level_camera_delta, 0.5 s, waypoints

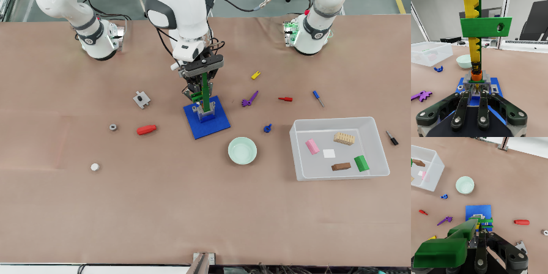R -38 777 489, 9 97 -24, -94 0 -34, 18. L -41 952 498, 32 45 -83, -93 0 -36, 18. Camera 1022, -3 94 35, 100 4 0

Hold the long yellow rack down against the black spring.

R499500500500499501482 L504501490501499499482
